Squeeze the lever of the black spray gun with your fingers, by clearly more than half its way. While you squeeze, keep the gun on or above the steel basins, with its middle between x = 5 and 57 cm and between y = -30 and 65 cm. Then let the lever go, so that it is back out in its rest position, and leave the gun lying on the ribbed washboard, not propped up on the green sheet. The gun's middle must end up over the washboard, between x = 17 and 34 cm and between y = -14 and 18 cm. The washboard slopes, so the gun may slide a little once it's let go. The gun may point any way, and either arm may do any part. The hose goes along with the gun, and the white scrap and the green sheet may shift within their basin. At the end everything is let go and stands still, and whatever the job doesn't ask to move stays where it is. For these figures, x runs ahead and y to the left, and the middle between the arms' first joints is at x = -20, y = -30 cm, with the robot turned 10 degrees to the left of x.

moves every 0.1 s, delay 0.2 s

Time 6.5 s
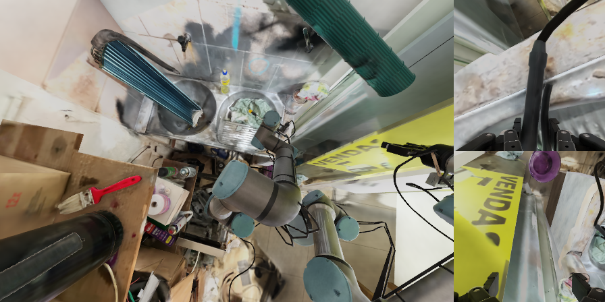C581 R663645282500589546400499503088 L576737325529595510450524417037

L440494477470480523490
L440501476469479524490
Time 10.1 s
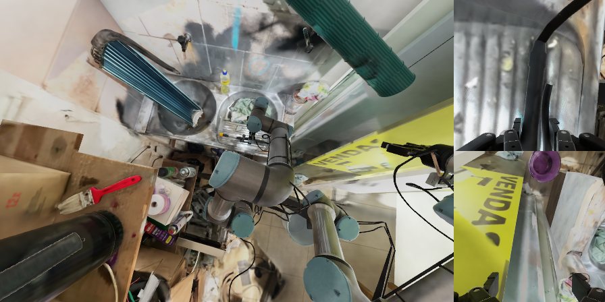C581 R663645282500589546400499503088 L539750306491588454492454412037

hold
L500499500
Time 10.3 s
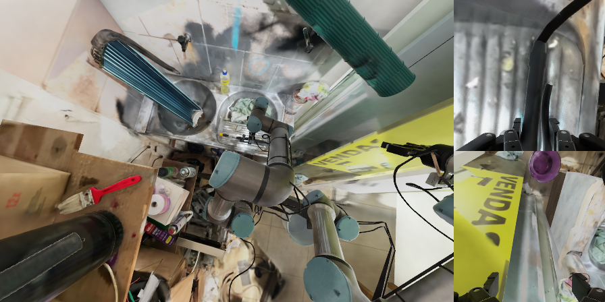C581 R663645282500589546400499503088 L539750306491589454492454412037

L500498500
hold
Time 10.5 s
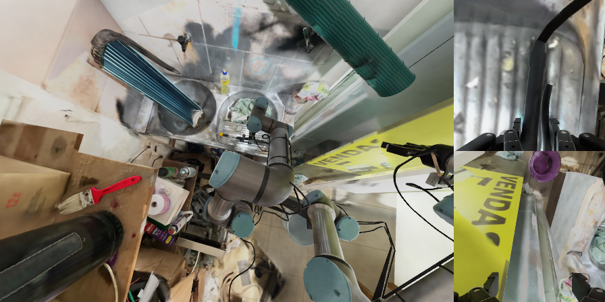C581 R663645282500589546400499503088 L539750306491589454492454412037

L500499500500500500536
L500499500500500500536
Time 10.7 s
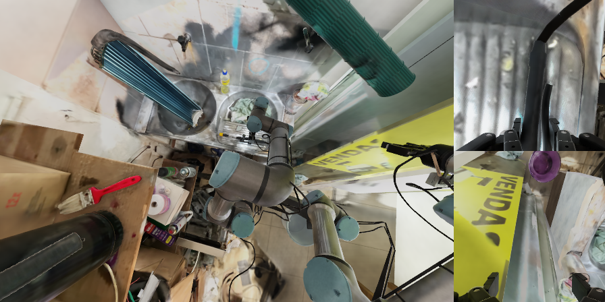C581 R663645282500589546400499503088 L539750306491588454492453412037

L500499500500500500536
L500499500500500500536
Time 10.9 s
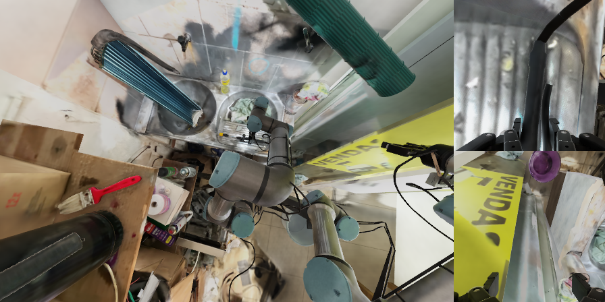C581 R663645282500589546400499503088 L539750306491588454492453412037

L500499501501500500532
L500498501501500500515
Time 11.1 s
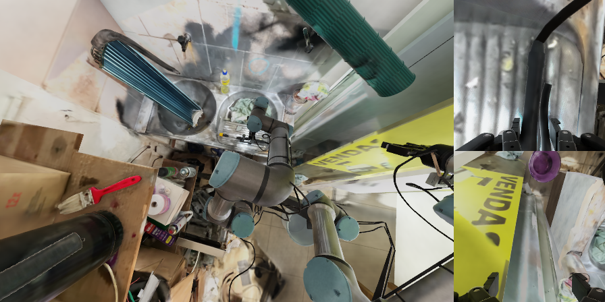C581 R663645282500589546400499503088 L539750306491588454492453412048

L501491505
L502484508
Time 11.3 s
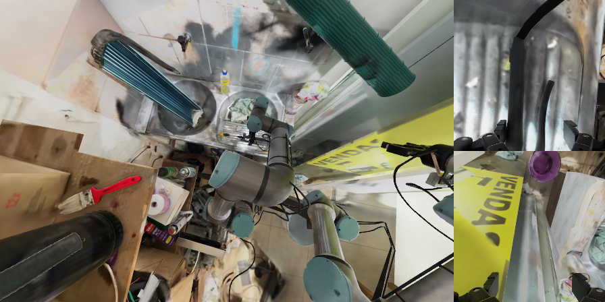C581 R663645282500589546400499503088 L539750306491588454492454412073

L503466515
L505450521
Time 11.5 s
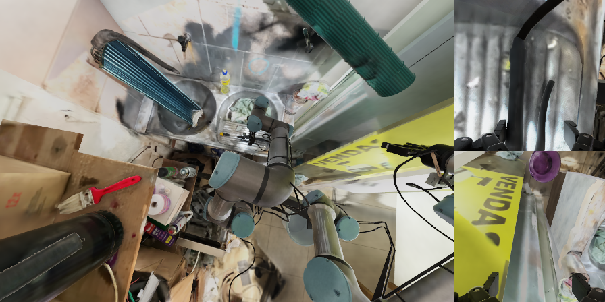C581 R663645282500589546400499503088 L539749307491589455492454412072

L504436522
L504427521
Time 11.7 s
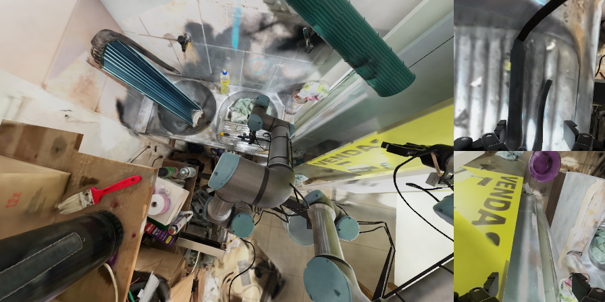C581 R663645282500589546400499503088 L540746308491589455492454412072

L503433515
L502442510
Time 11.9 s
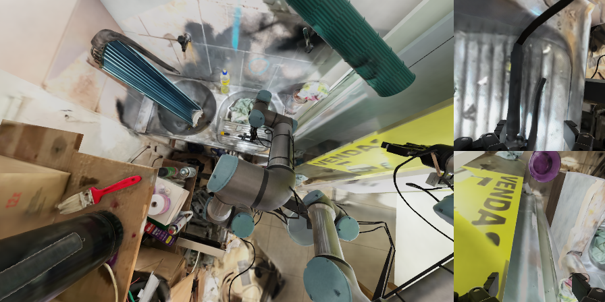C581 R663645282500589546400499503088 L540739311491589455492454411072

L501460506
L500475503
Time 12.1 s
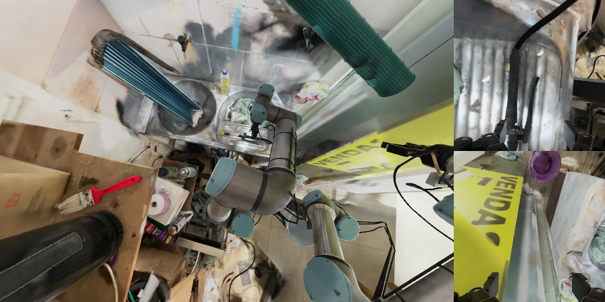C581 R663645282500589546400499503088 L541730313491589455492454411072

L500487501
L500494500
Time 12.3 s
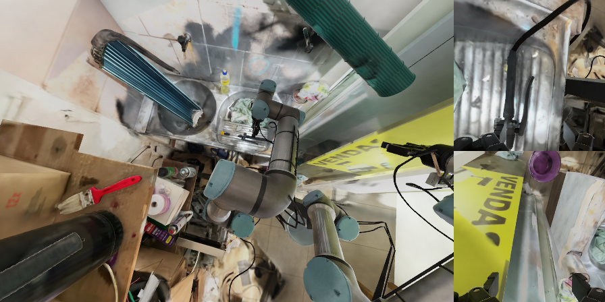C581 R663645282500589546400499503088 L541724314491589455492454411072

L500497500
hold
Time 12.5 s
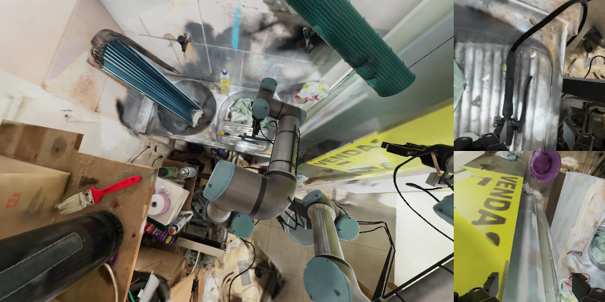C581 R663645282500589546400499503088 L541722314491589455492454411072

hold
hold
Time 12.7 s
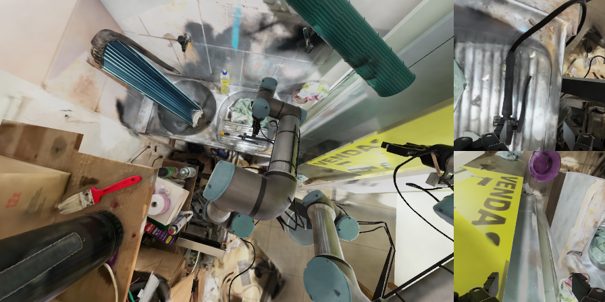C581 R663645282500589546400499503088 L541722314491589455492454412072

hold
hold
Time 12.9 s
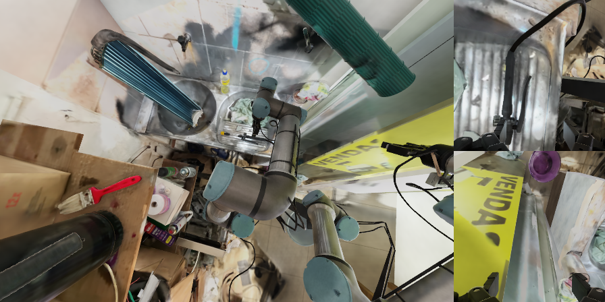C581 R663645282500589546400499503088 L541722314491589455492454412072

hold
hold
